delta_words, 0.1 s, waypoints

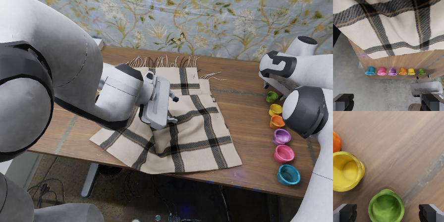R 501 741 673, -3 100 1, -58 -3 81, 71. L 29 591 457, 85 53 -7, 8 0 100, 78. Camera 807, 0 80 60, 100 0 0

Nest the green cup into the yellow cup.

R right 8 down 22 away 4 tipnear 1 tipright 2 close 1 L right 1 away 1 tipaway 0 close 1
